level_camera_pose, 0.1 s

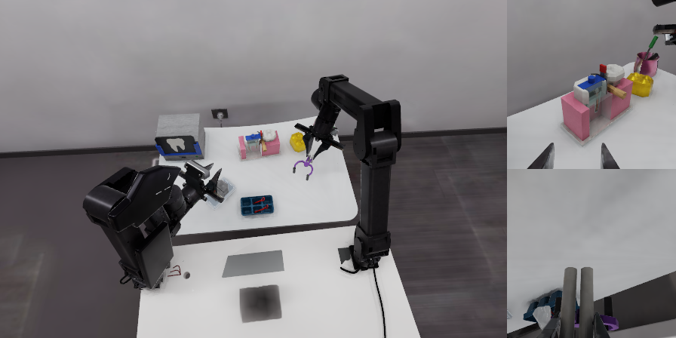R 182 815 473, -22 89 -40, 82 -5 -57, 21. L -132 764 397, 55 15 82, 83 1 -56, 28. Camera 931, -1 89 46, 100 2 0
R546704368478589460582495443021 L467691349555515582583501444028

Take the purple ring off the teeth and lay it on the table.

R548709361483587454594500467000 L467691349555515582583501444029
